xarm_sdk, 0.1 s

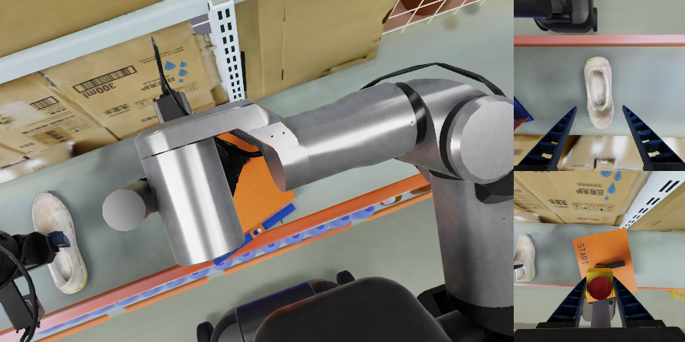R 343 49 220, 26 1 -96, 8 -100 1, 44. L 327 383 78, 1 -2 -100, -5 100 -2, 81. Camera 205 11 846, 18 -6 -98, -33 -94 0
right.set_servo_cartesian([343.2, 48.6, 220.3, 179.4, -15.2, 4.7])
right.set_gripper_position(370)
left.set_servo_cartesian([326.9, 383.3, 78.1, -178.6, 0.4, -177.3])
left.set_gripper_position(684)

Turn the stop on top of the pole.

right.set_servo_cartesian([337.9, 47.9, 221.3, 178.9, -14.9, 5.1])
right.set_gripper_position(0)
left.set_servo_cartesian([326.8, 383.4, 77.9, -178.7, 0.4, -177.2])
left.set_gripper_position(683)
